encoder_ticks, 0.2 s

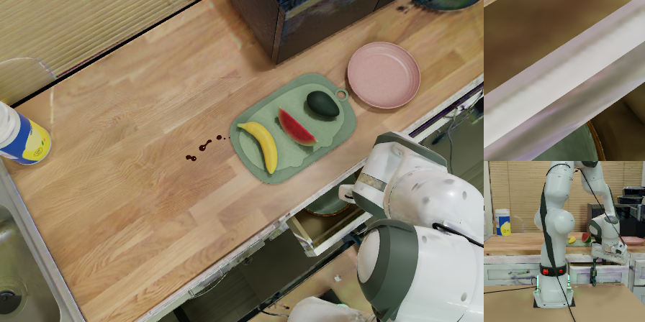R joints -65 9 14 -153 100 168 -69, 232 -321 -113, 39 -10 -91, -54 -83 -14, 27. Camera 244 83 991, 21 -15 -97, -57 -82 0
1304,2155,2213,305,3185,3958,1266,27

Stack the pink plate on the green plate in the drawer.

1303,2150,2213,301,3178,3956,1276,27
